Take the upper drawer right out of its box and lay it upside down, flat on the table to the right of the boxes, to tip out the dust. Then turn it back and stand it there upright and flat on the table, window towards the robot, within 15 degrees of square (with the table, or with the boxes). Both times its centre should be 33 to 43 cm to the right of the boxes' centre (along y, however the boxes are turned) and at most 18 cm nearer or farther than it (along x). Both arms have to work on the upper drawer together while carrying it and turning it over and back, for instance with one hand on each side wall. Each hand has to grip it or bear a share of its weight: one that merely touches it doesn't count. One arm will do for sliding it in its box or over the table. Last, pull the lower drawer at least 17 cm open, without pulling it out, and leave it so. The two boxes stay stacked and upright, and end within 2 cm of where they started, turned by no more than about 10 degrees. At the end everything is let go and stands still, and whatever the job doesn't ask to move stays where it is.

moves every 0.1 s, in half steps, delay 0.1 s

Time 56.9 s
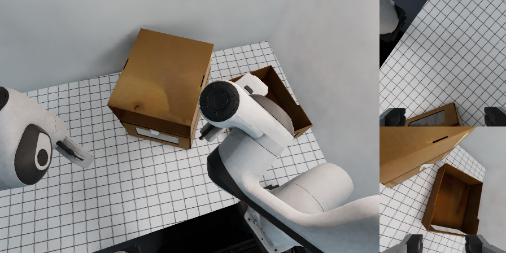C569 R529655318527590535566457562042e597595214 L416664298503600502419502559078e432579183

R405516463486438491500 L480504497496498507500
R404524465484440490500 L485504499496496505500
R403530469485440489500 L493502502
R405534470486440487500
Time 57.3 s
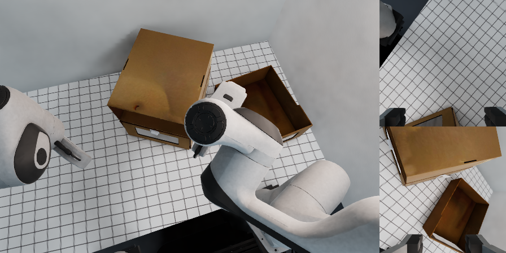C569 R517657314519589540544455578042e600593219 L413665297500600500419500559078e432579184

R406538472488440485500
R407540475491440484500
R408544479493440483500
R411546482496440482500 L503498499
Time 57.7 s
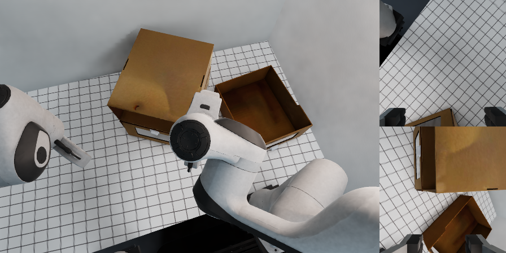C569 R506662310512589543519455587042e598588225 L413665298500600499418500557078e432579185

R412550487498440480500 L503498499
R413554487499440478500 L504498499
R417558491501440477500 L503498499
R416562492501442477500 L503500499
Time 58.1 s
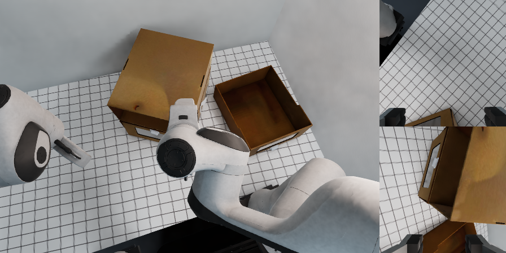C569 R495668309505587549492452587042e592584231 L413665298500600499418500557078e432579185

R417566497502442475500 L504500499
R419568502503444473500 L504500499
R419572508505446472500 L504500499
R420574517505446472500 L503500499
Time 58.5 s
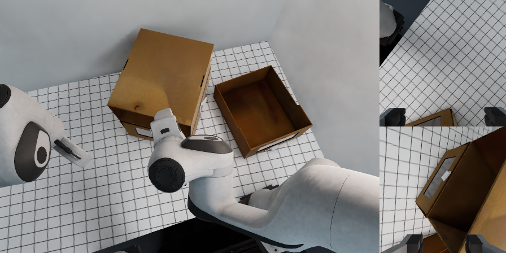C569 R486677308500584555464449578042e582580238 L413665298500600499418500557078e432579185

R421578522505448472500
R421582526506450470500
R423588529508452471500
R420592530508456471500
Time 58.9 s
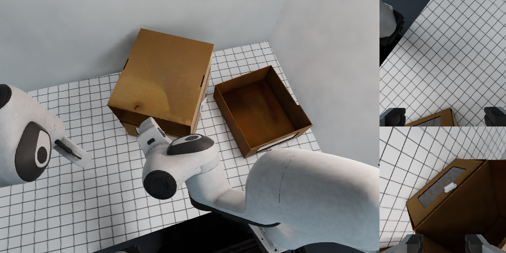C569 R479688310496579561438450560042e568577248 L413665298500600499418500557078e432579185

R421596532507458473500
R425594534507462473500
R439574530505474479500
R445566530505480480500
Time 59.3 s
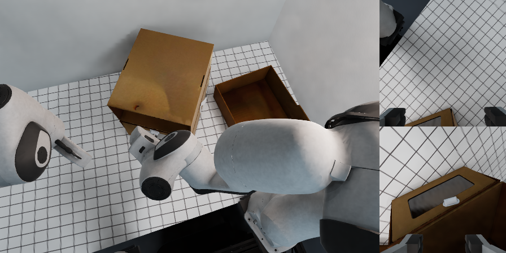C569 R472700314492576564420457542042e555578262 L413665298500600499418500557078e432579185

R450556527506482483500
R455548527508484484500
R460542524506486487500
R463536521506490489500
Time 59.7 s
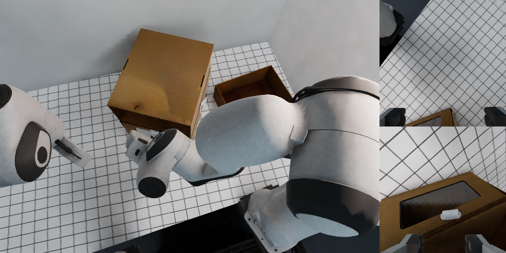C569 R469707316492574566413462532042e548580272 L413665298500600499418500557078e432579185

R466532520505492491500
R470528519505494491500
R471526518503494491500
R473526516503494492500
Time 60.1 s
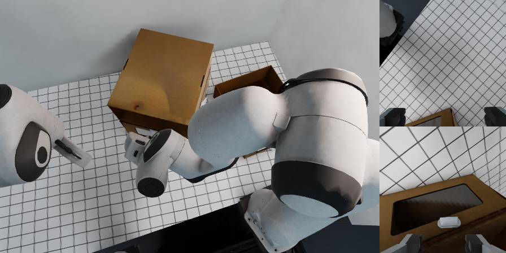C569 R467710318491573568411464527042e545582277 L413665298500600499418500557078e432579185

R473526518503494491500
R473522516503496492500
R476518515503498492500
R477514513502498494500
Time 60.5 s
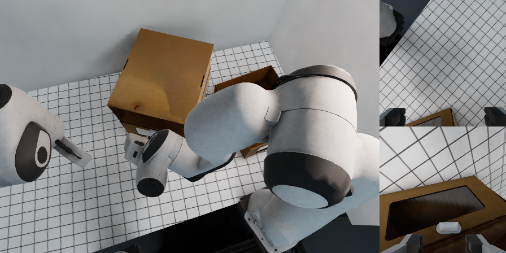C569 R466712319491573568410466525042e543584280 L413665298500600499418500557078e432579185

R479510512
R479508512
R481508513
R482508509
